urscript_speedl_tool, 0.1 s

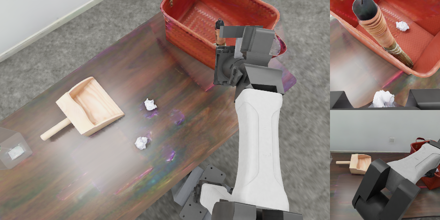R 168 588 253, -6 81 59, 100 5 4, 28. Camera 757, 0 97 25, 100 0 0

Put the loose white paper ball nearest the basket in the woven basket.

speedl(in_tool([0.152, 0.100, -0.026, 0.01, 0.15, 0.23]), a=5)
rq_move(180)
